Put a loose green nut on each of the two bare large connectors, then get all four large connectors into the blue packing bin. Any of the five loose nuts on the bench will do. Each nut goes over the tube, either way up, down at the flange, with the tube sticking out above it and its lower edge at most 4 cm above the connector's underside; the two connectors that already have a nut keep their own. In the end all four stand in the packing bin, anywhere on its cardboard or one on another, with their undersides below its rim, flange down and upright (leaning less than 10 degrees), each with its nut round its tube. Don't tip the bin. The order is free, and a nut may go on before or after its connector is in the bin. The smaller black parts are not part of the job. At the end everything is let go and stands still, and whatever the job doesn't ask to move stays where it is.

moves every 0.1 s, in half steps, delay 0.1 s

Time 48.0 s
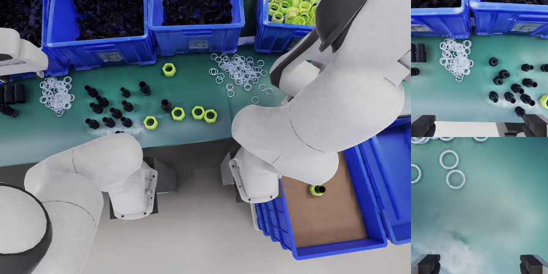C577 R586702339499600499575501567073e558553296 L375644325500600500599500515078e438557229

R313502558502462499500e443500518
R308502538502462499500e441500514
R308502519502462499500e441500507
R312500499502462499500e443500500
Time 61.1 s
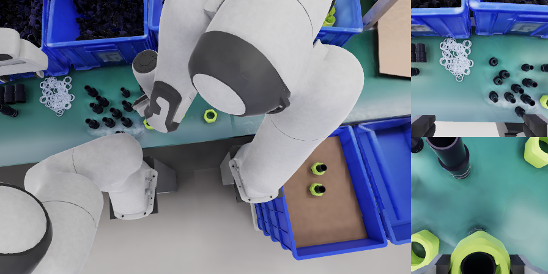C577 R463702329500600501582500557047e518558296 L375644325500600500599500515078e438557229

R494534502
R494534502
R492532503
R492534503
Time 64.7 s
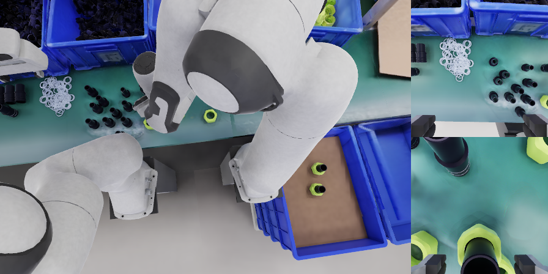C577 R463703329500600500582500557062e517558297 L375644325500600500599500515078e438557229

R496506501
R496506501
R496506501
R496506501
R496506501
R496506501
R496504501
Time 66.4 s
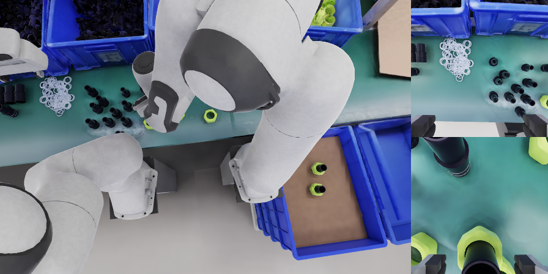C577 R463704329501600500582500557048e516559298 L375644325500600500599500515078e438557229

R502500499501500502471
R502500499500500500492
R502500499500500500492
R502500499500500500492
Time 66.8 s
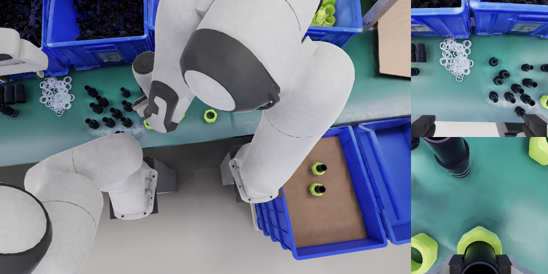C577 R463704329500600500582500557028e517559298 L375644325500600500599500515078e438557229

R502488499
R502476499
R516446503
R530416507
R546420512
R554434511
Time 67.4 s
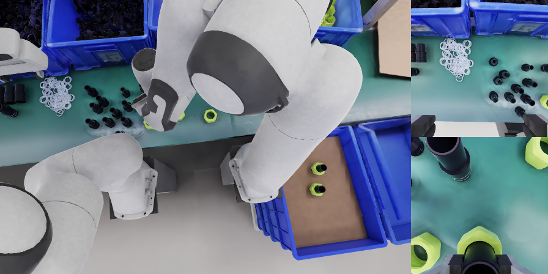C577 R463698331499600500582501557028e520557295 L375644325500600500599500515078e438557229

R557456506
R551474501
R544484500
R539486502
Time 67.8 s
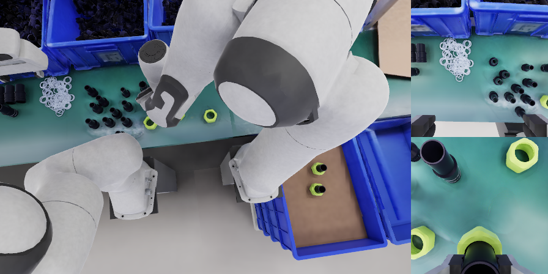C577 R469695332499600501582501557028e526554292 L375644325500600500599500515078e438557229

R535486505
R534484505
R534484507
R527484505
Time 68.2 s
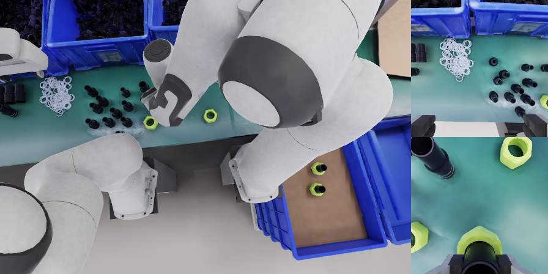C577 R472695332499600500582501557028e527554291 L375644325500600500599500515078e438557229

R522484503
R517484500
R515484501
R515484501
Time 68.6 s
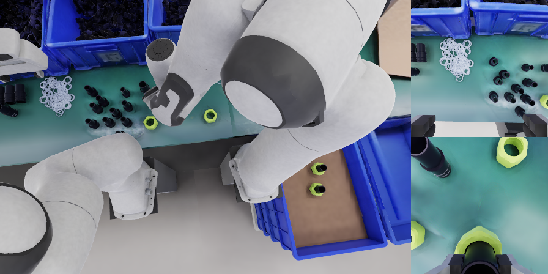C577 R473695333499600500582501557028e528553291 L375644325500600500599500515078e438557229

R515486501
R513486500
R510490499
R506494498
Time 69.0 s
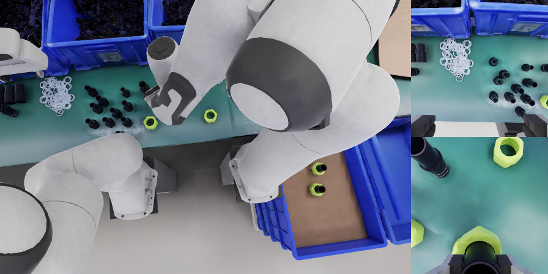C577 R474693333500600500582500557028e530553290 L375644325500600500599500515078e438557229

hold
hold
hold
R498502501
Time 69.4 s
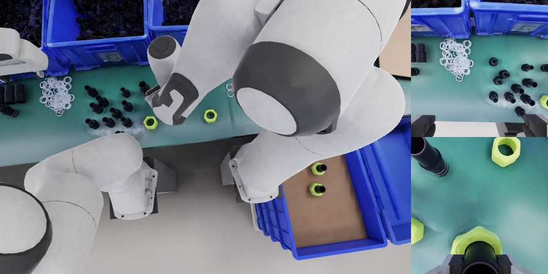C577 R475692333500600500582500557028e531552289 L375644325500600500599500515078e438557229

R496502501
R496502501
R496502501
R496502501
R496502501
R496502501
R496502501
R496502501
R496502501
R496502501
R498504501
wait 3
R501500504e501500502
R510500511e503500501
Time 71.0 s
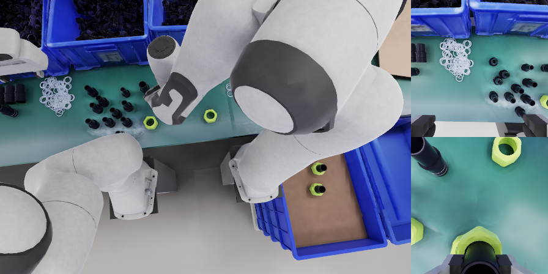C577 R475693333500600500582500557028e531553289 L375644325500600500599500515078e438557229

R524500526e508500504
R542500543500504500490e511498507
R564500558e516498509
R585500570500508500490e521498512
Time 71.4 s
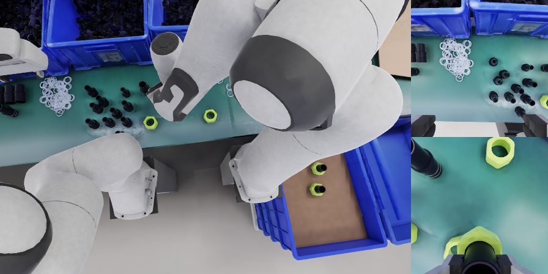C577 R478693336500600500583500556028e531553290 L375644325500600500599500515078e438557229

R608502579500510500490e527498512
R627502581500510500490e532498512
R645502577500510500490e536496511
R662502571501512502490e541496507
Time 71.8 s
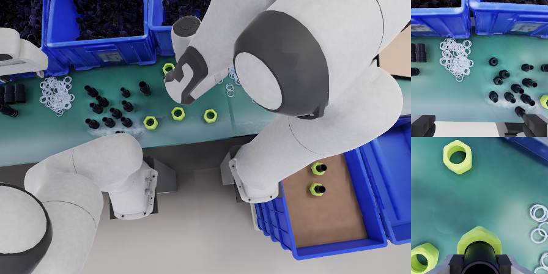C577 R495693351500600499586500551028e535553293 L375644325500600500599500515078e438557229

R678502562503512501490e543496502
R692500548503512501490e546496497
R702498534504512501490e548494492
R711498517504514501490e548494486
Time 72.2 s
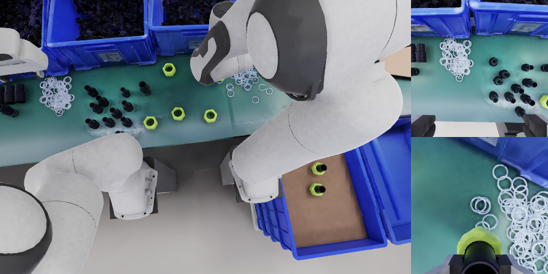C577 R519694360501600498589500546028e540553296 L375644325500600500599500515078e438557229

R712496497507514502490e547494477
R712494476507514502490e545492470
R708492454507514502490e542492462
R703490433508514499490e536492458
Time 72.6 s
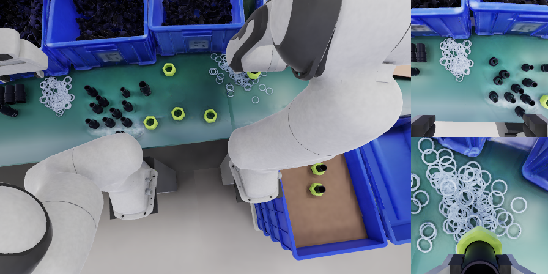C577 R556696361500600496593502538028e549552296 L375644325500600500599500515078e438557229

R693490415508514499490e531492454
R680490396508514499490e526492451
R667492382508514497490e519492449
R648492369508514497490e512492449
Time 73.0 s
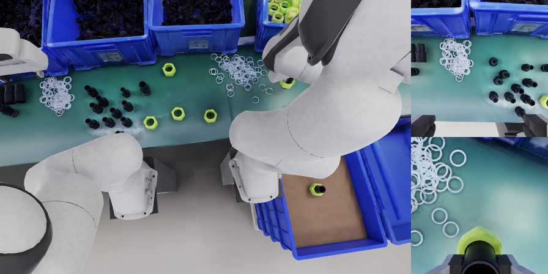C577 R583696350498600497595503531028e555552293 L375644325500600500599500515078e438557229

R630492360507514496490e506492449
R611492356507514496490e500492451
R594490354507512496490e495494453
R575490356506512494490e489494455
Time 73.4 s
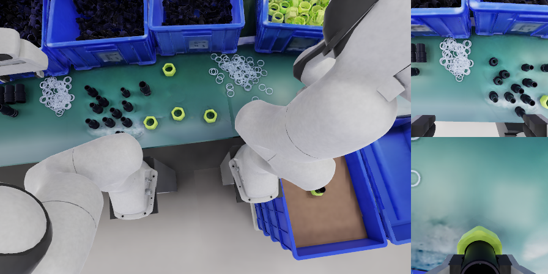C577 R607697327497600497597504523028e560552288 L375644325500600500599500515078e438557229

R558490362506512494490e486494458
R542492369504510494490e481494462
R529492380504510494490e480494467
R520492392504508492490e478494472
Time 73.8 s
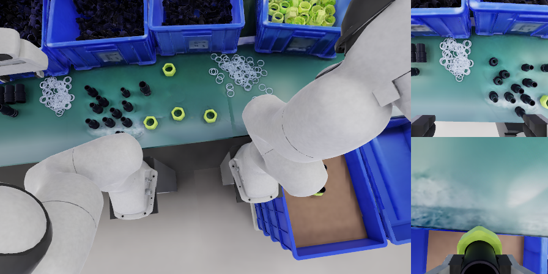C577 R616697309496600498598504518028e561552283 L375644325500600500599500515078e438557229

R511490408504508492490e475494477
R503490423504506492490e474494479
R499490441504506492490e473494484
R495490461504504492490e473496490
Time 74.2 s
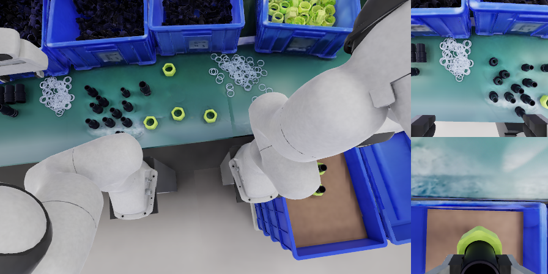C577 R619697295496600499599504515028e562551280 L375644325500600500599500515078e438557229

R493490479502504493490e474496492
R490490489501502491490
R490490495501502491490
R490490495501502491490
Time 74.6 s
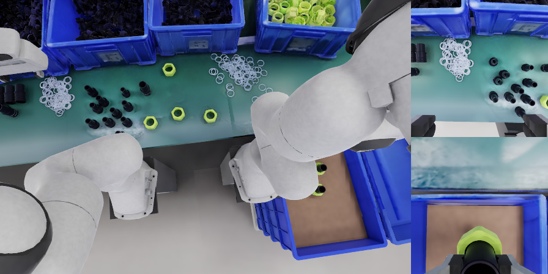C577 R620697292496600499599504514028e561551279 L375644325500600500599500515078e438557229

R490490497502502493490
R490490497502502493490
R492492496502502493490
R492492496
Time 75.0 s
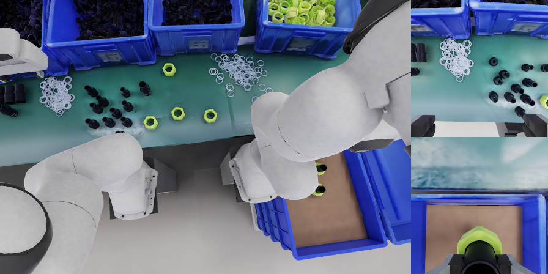C577 R619696292499600500599501513028e560551279 L375644325500600500599500515078e438557229

R495496498
hold
hold
R503502501
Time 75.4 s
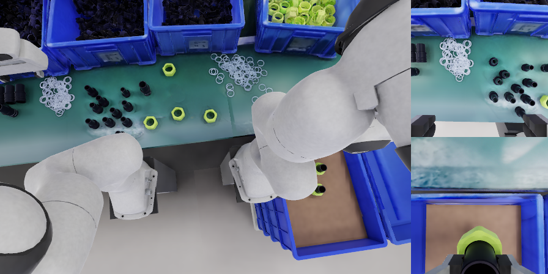C577 R618695291500600500599500513028e558551279 L375644325500600500599500515078e438557229

R503502501
R503502501
R503502501
R503502501
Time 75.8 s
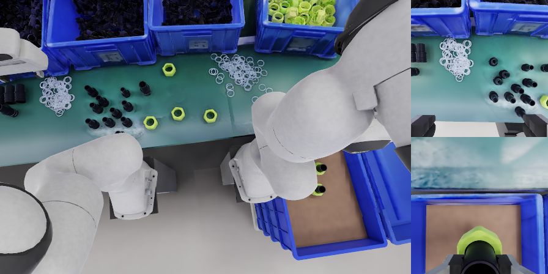C577 R618695291500600500599500512028e558551279 L375644325500600500599500515078e438557229

R503502501
R503502503
R503502503
R503502501
R503502501
R503502501
R503504501
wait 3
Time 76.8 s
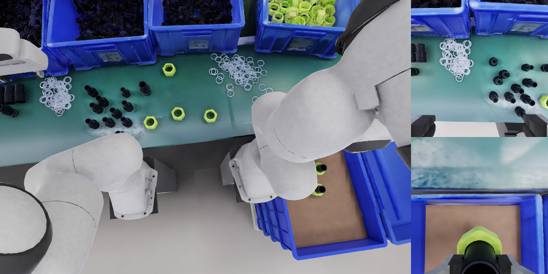C577 R619696291500600500599500513028e558551279 L375644325500600500599500515078e438557229

hold
hold
hold
hold
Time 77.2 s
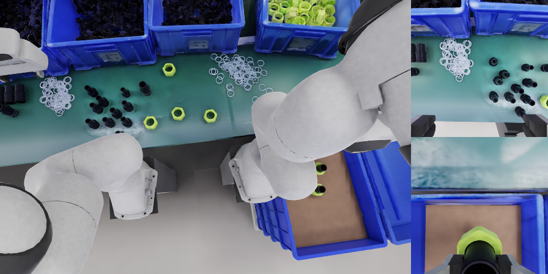C577 R619696291500600500599500513028e560551279 L375644325500600500599500515078e438557229

hold
R500528500
R500558500
R498560501
R497580499
R501592502
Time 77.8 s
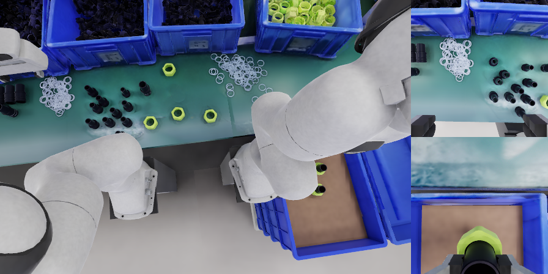C577 R618701291501600501599499512028e567553281 L375644325500600500599500515078e438557229

R505576502
R504586501
R506594498
R508576497
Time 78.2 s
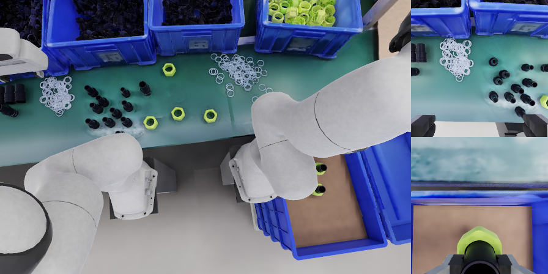C577 R618712292500600500599500513028e583559285 L375644325500600500599500515078e438557229

R505580496
R506582498
R508578497
R506572500
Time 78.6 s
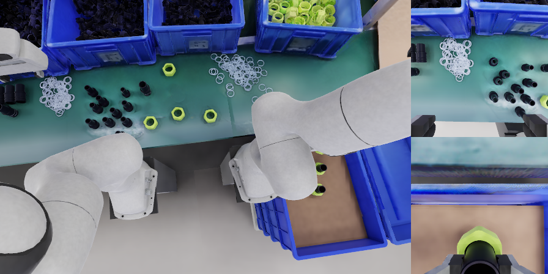C577 R618722291500600499599500513028e597569288 L375644325500600500599500515078e438557229

R506560500
R506548500
R506534500
R506524500
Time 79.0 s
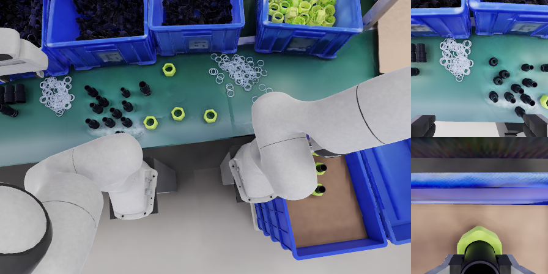C577 R618730291499600499599501513028e606577290 L375644325500600500599500515078e438557229

R504516501
R505510502
R505506502
R504504501
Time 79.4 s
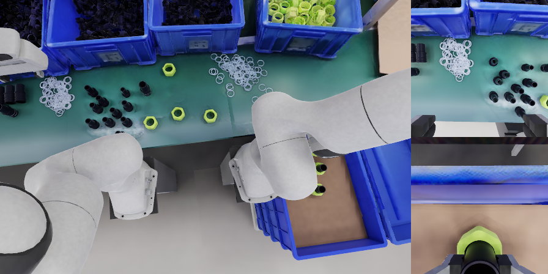C577 R618733291499600499599501513028e608580290 L375644325500600500599500515078e438557229

R504502501504500499537
R504500501504500499537
R504500501504500499529
R504500501502500499507
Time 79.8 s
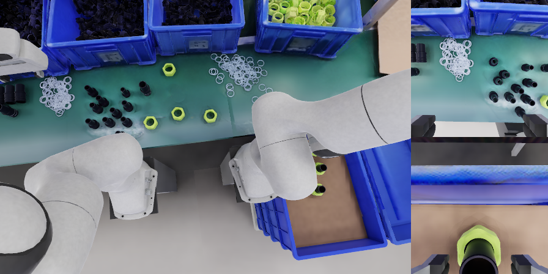C577 R618733291499600499599501513061e609581290 L375644325500600500599500515078e438557229

hold
hold
hold
hold
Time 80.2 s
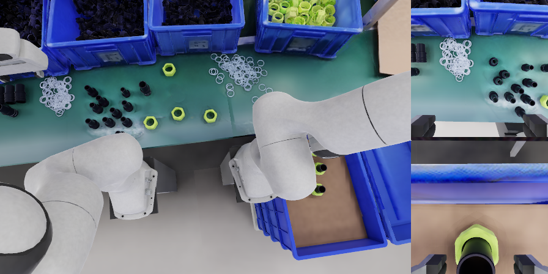C577 R619733291500600500599500513061e609581289 L375644325500600500599500515078e438557229

hold
R498480501500500500513
R498460501500500500513
R499424503500500500507
R495390504
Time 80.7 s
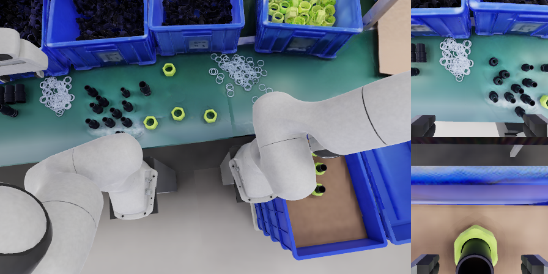C577 R620732292501600500599499513075e606577288 L375644325500600500599500515078e438557229

R487364513
R482348521
R474342530
R470344536
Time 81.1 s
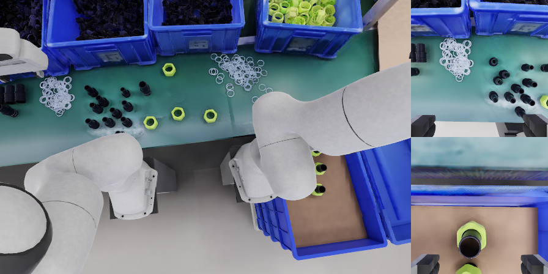C577 R621719293500600500599500514075e594566287 L375644325500600500599500515078e438557229

R467382528
R467420520
R467456509
R468480500501506504500
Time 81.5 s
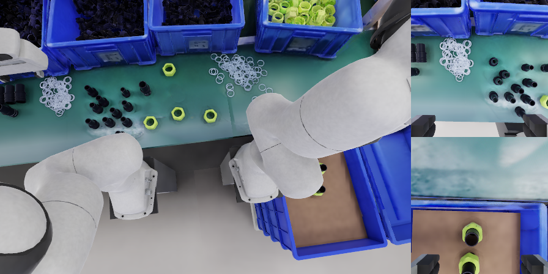C577 R621703297502600500599498515075e572555285 L375644325500600500599500515078e438557229

R475490500499504504500
R477492501499504504500
R482490504
R489490506
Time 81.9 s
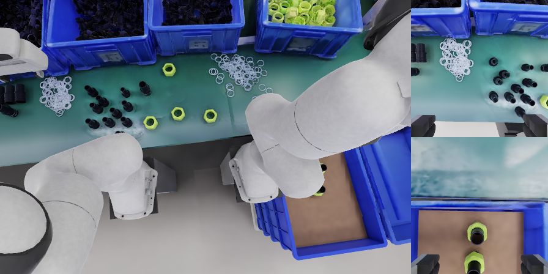C577 R618703296500600500599500514075e569554283 L375644325500600500599500515078e438557229

R495492504
R498496501
hold
hold
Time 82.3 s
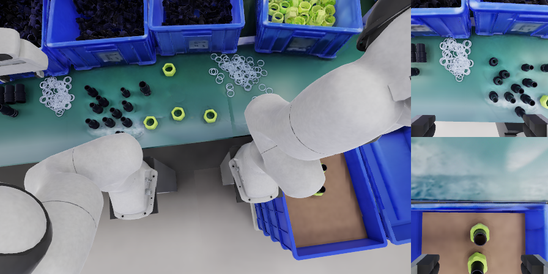C577 R617701297500600500599500513075e567553283 L375644325500600500599500515078e438557229

hold
hold
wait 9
R504502501
R504500501
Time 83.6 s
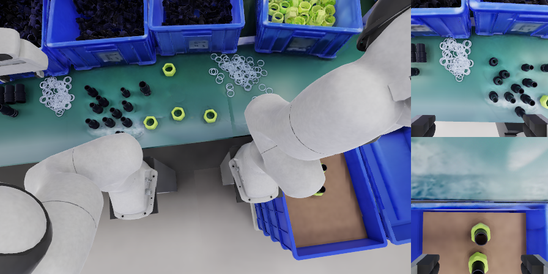C577 R617702297500600500599500513075e567553283 L375644325500600500599500515078e438557229

R504500501
R503500503e501500502
R501500515e500500506
R496500531e499500511
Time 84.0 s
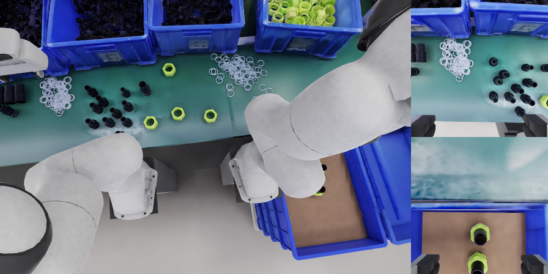C577 R617702297500600500599500513075e567553283 L375644325500600500599500515078e438557229

R487500553e498500518
R477500575500496500500e493500523
R469500593e491502530
R457500608500494500500e488502534
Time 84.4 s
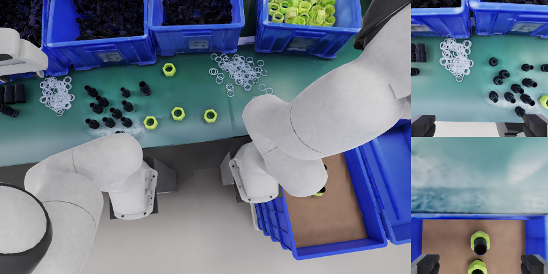C577 R615702306500600500599500514075e567553286 L375644325500600500599500515078e438557229

R445502618e486502539
R429502626500496500500e482502540
R412502632501494502500e477502544
R392502636501494502500e471502544
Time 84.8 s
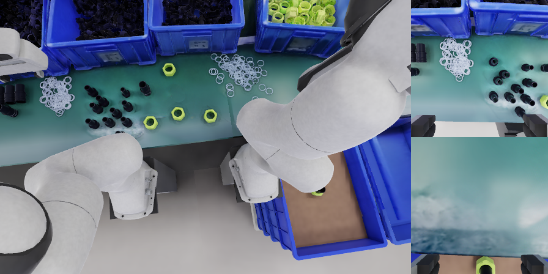C577 R608702321501600500599499517075e565553290 L375644325500600500599500515078e438557229

R373502636501494502500e463502546
R353502633499496503500e456502545
R335502622498496501500e451504542
R317502609498496501500e443504538
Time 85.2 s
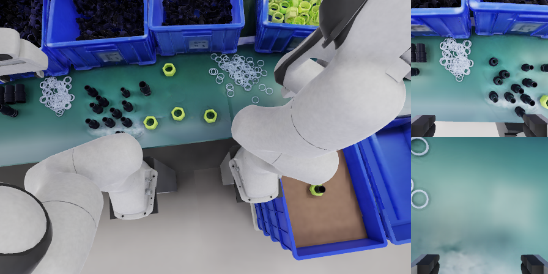C577 R590702341501600501598499522075e559554297 L375644325500600500599500515078e438557229

R303502591498494501500e440504533
R294502571498494501500e435504526
R288502547498494501500e432504519
R283502526496492501500e430504511
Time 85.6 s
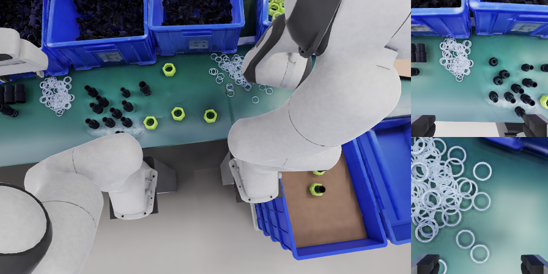C577 R561702355501600501597499525075e550554302 L375644325500600500599500515078e438557229

R279502504496492501500e430504505
R282502482496494501500e429504497
R288502461498494501500e431504490
R298502442e433502485
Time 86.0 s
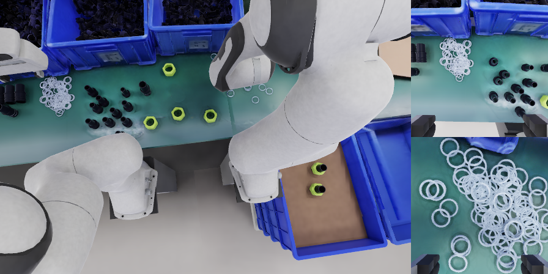C577 R524702356500600501595500530075e539555302 L375644325500600500599500515078e438557229

R312502427498496501500e438502479
R327502415497494499500e442502473
R346500407497494499500e447502469
R363500403e453502468
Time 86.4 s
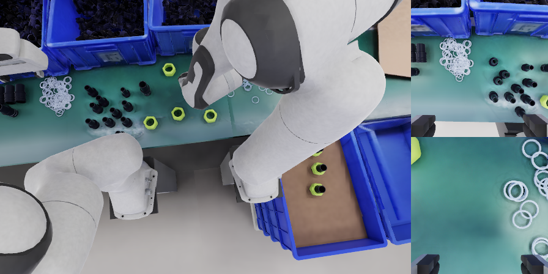C577 R499702346499600501594500533075e531555300 L375644325500600500599500515078e438557229

R382500403497496499500e459502467
R402500407e466502469
R420500415e473502471
R437500427497498499500e479500476
